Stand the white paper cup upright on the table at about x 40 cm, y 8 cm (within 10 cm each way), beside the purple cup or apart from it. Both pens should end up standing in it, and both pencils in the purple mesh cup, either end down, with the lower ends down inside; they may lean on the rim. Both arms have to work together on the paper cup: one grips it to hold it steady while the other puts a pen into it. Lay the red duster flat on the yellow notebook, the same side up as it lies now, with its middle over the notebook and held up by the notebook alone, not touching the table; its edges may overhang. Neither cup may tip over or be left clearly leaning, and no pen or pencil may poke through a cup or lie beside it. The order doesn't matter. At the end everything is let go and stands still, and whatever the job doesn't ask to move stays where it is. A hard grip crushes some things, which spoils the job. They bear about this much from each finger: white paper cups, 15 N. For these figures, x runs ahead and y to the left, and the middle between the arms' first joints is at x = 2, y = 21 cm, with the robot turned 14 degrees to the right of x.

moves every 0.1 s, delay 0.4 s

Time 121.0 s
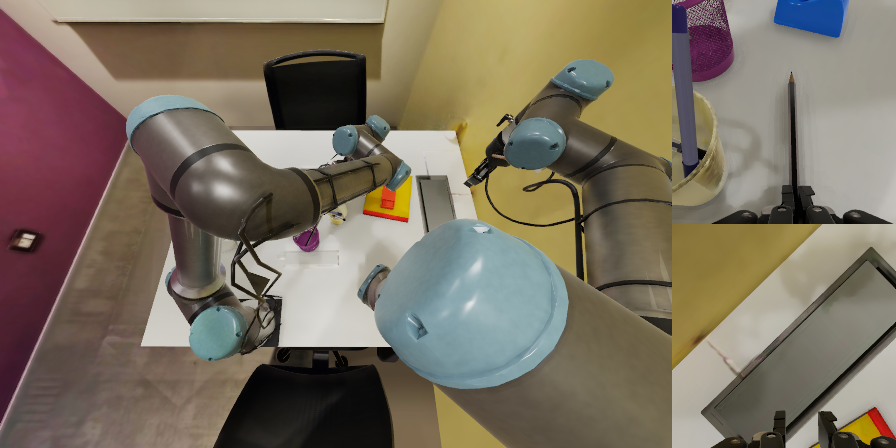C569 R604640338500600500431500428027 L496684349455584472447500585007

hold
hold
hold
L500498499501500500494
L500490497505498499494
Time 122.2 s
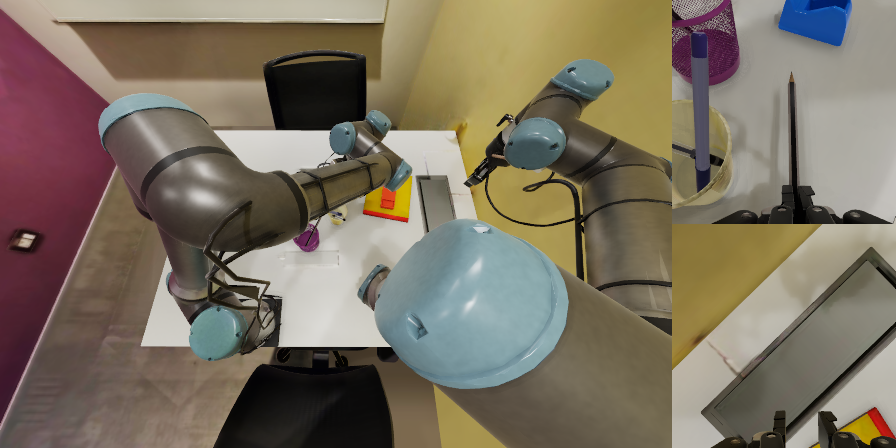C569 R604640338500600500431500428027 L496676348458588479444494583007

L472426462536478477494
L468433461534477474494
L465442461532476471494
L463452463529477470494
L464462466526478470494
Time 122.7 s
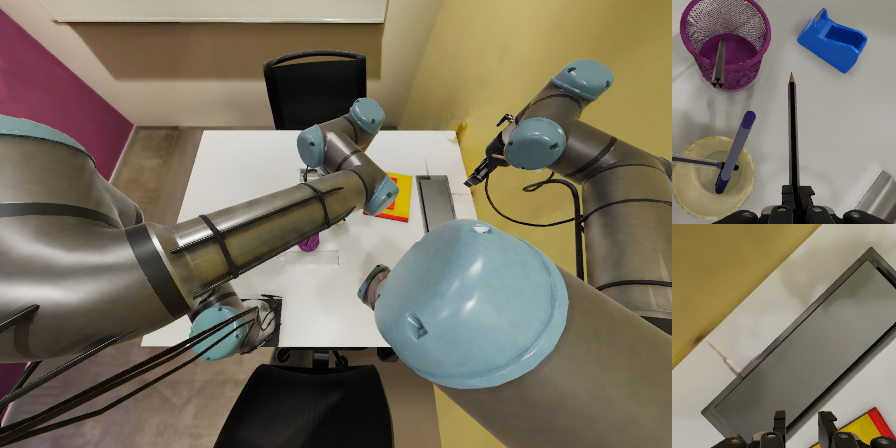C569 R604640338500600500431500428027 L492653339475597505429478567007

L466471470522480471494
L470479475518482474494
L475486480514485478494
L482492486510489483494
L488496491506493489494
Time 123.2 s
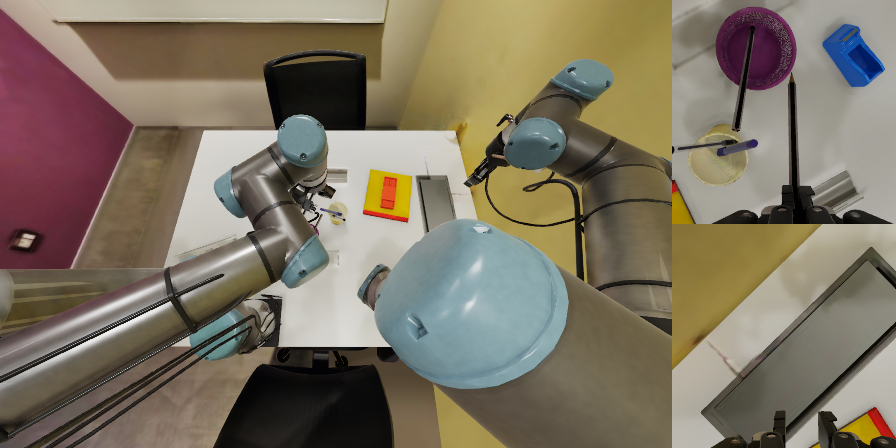C569 R604640338500600500431500428027 L481636328499595533410485541007

L493499495503496494494
L497500498502498497494
hold
hold
hold
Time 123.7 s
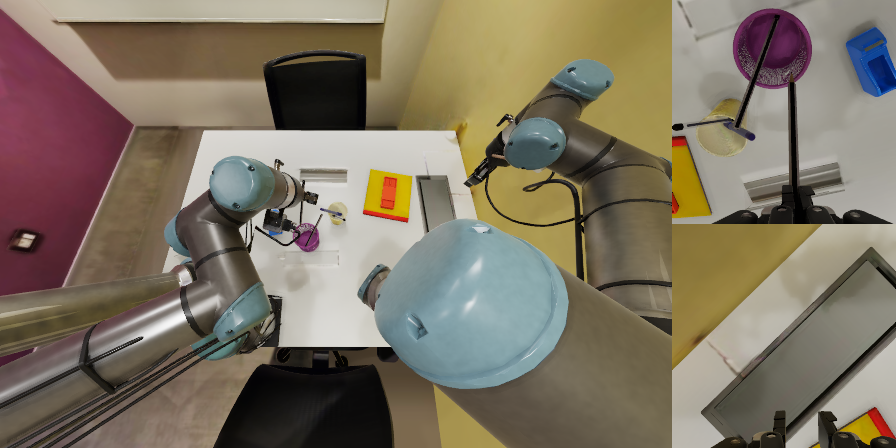C569 R604640338500600500431500428027 L475633323512589544404499529007

hold
hold
hold
hold
L500506500
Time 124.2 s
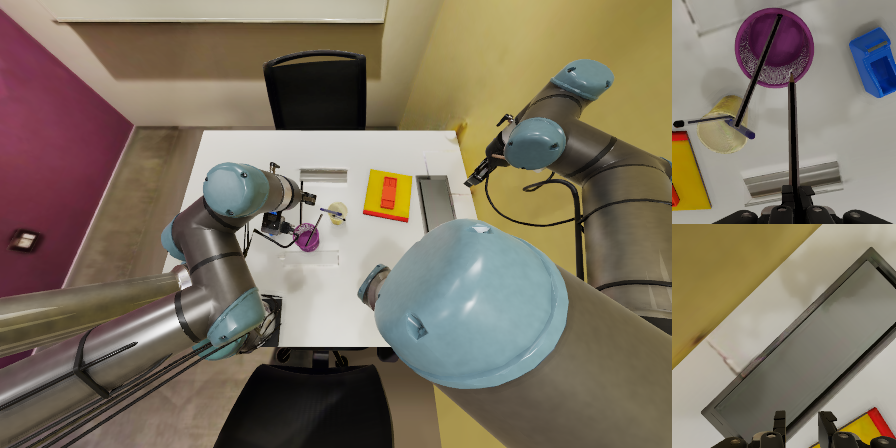C569 R604640338500600500431500428027 L475633323513588545404500528007

L500512499
L500515499
L499519498
L499521497
L499519497
L499520496
L499521496
L499519496
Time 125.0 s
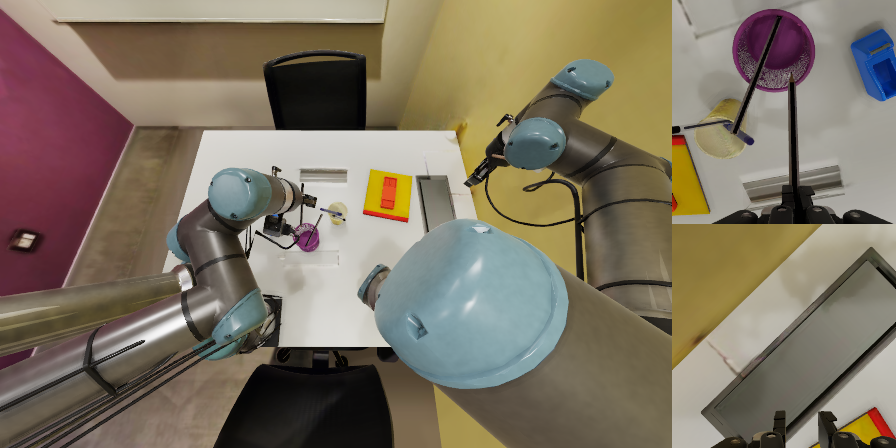C569 R604640338500600500431500428027 L475637323513588545404500528007

L498520495
L498520494
L498518494
L498519492
L497519491
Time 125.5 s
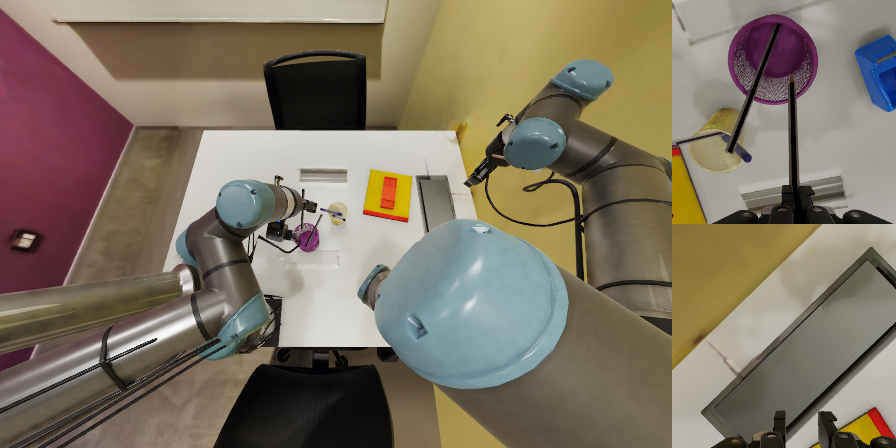C569 R604640338500600500431500428027 L474643322513588545404500528007

L497517491
L497517490
L497518490
L497516490
L497517490
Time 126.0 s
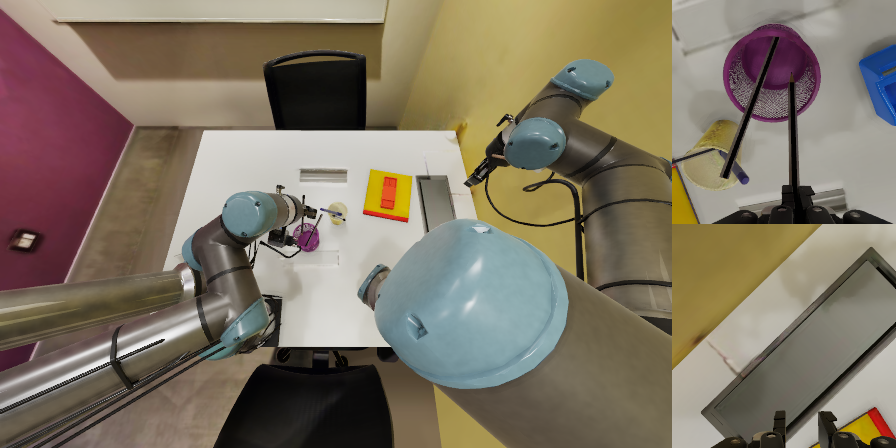C569 R604640338500600500431500428027 L474648319513588545404500528007

L497518489
L497516490
L497517490
L497517490
L497517491
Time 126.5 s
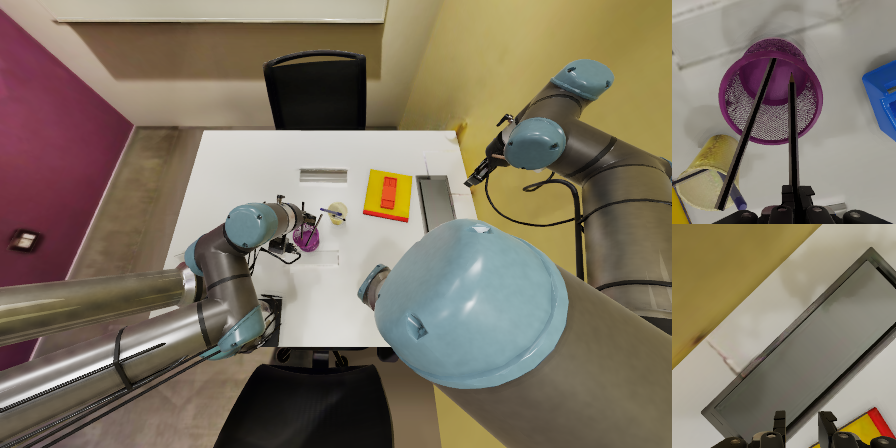C569 R604640338500600500431500428027 L473654316513588545404500528007

L498513493
L499508495
L499504497500500500520
L500502498500500500520
L500501499500500500520
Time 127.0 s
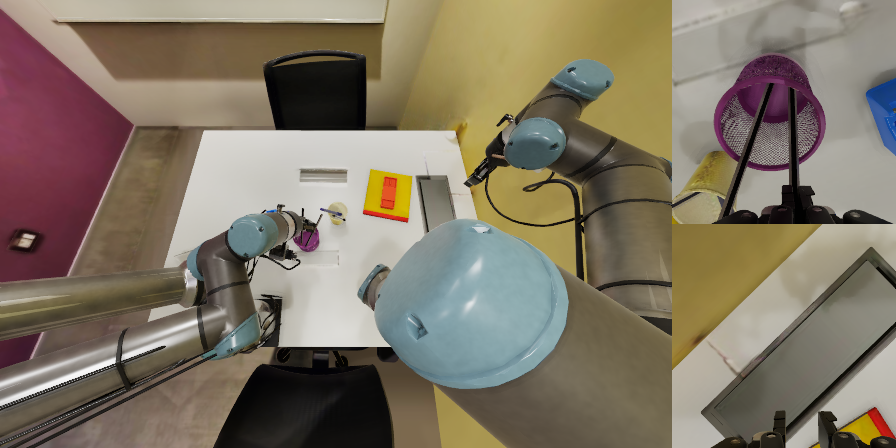C569 R604640338500600500431500428027 L472659313513588545404500528007

L500500499500500500520
L499494498500500500508
L499488497
L499487497
L499483496
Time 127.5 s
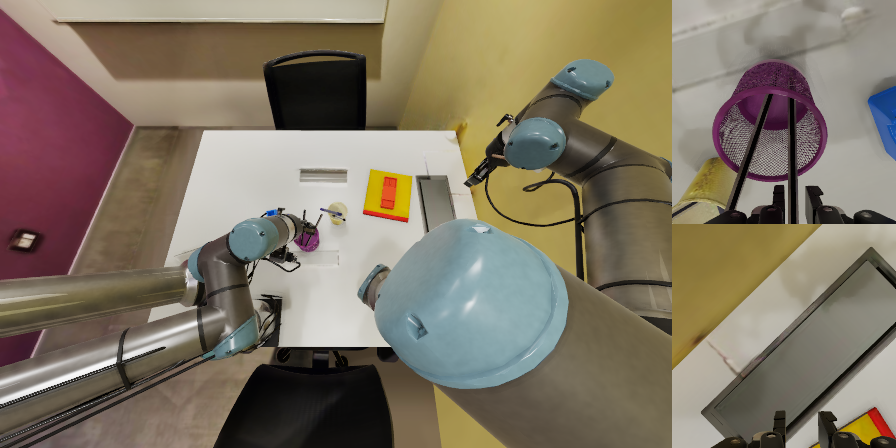C569 R604640338500600500431500428027 L472660313513588545404500528026

L499481495
L499483496
L499481495
L499480495
L499482496
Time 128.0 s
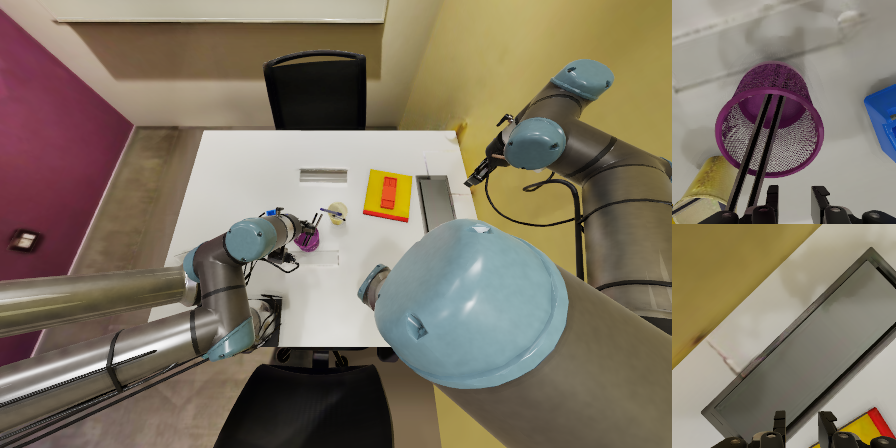C569 R604640338500600500431500428027 L471657312513588545404499528026

L500487497
L500491498
L501495499
L501497500
L501498500
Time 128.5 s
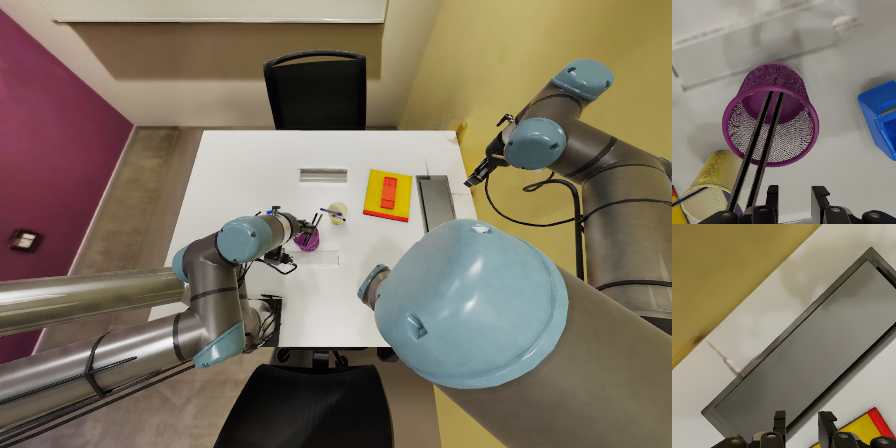C569 R604640338500600500431500428027 L471652310513588545404499528026

hold
hold
hold
hold
hold
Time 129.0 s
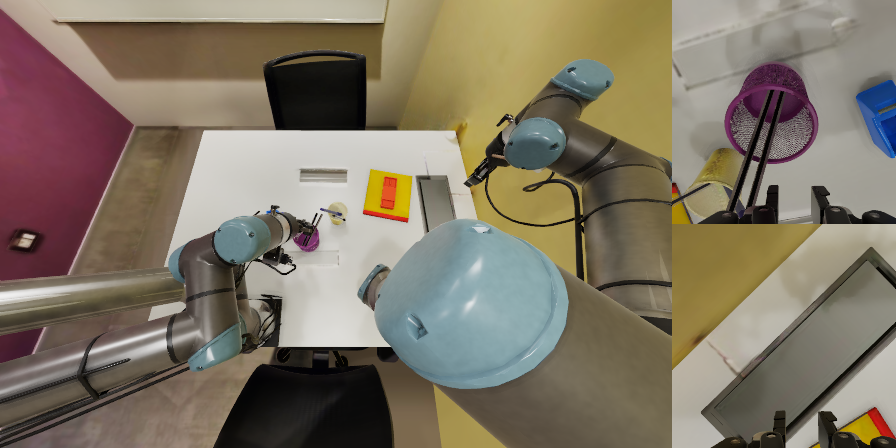C569 R604640338500600500431500428027 L471651310513588545404499528026

hold
hold
hold
hold
hold
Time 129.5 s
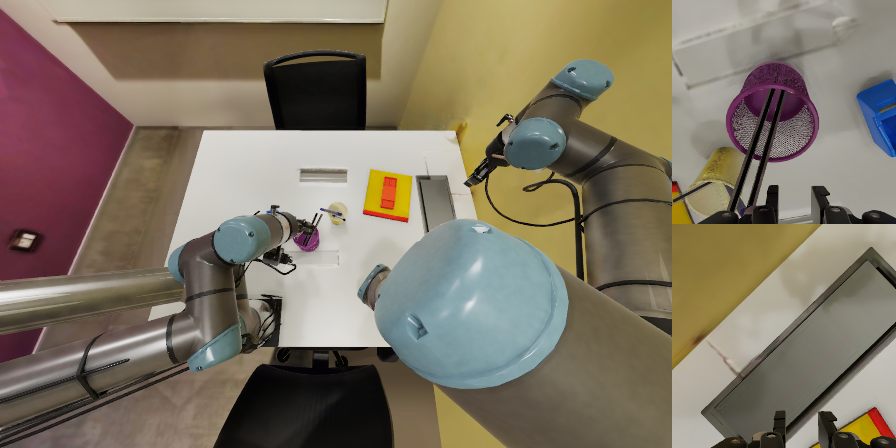C569 R604640338500600500431500428027 L471650310513588545404500528026

hold
hold
hold
hold
hold
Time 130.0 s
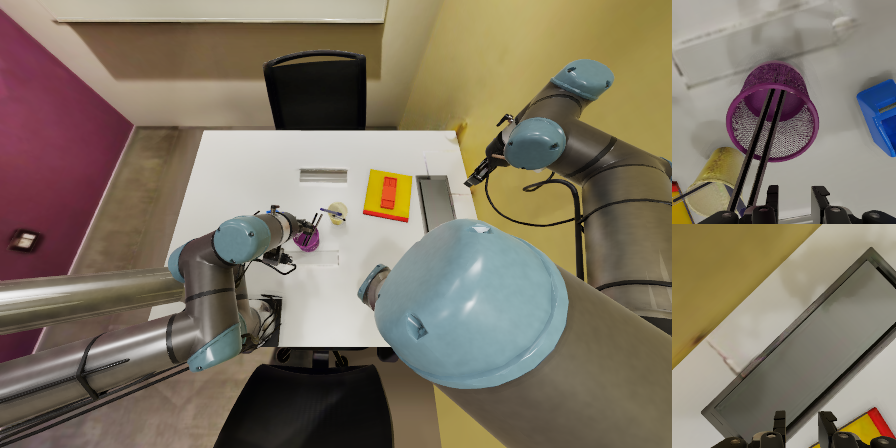C569 R604640338500600500431500428027 L471650310513588545404500528026

done
